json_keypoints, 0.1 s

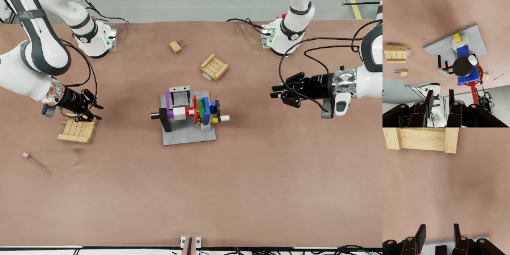R 472 -377 153, -1 41 -91, -100 3 3, 45. L 463 313 299, -24 -76 -61, 92 -37 10, 27. Camera 827 30 932, -34 -2 -94, 0 100 -2
{"right": {"points": [473.1, -426.8, 261.9, 504.2, -378.0, 151.9, 439.5, -375.9, 153.5]}, "left": {"points": [491.8, 403.3, 372.1, 484.8, 304.0, 301.1, 441.5, 321.3, 296.6]}}

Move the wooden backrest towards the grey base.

{"right": {"points": [454.9, -462.9, 256.5, 489.3, -413.5, 147.7, 424.5, -411.0, 147.7]}, "left": {"points": [477.5, 408.9, 375.5, 466.8, 311.9, 301.9, 424.3, 330.3, 298.5]}}
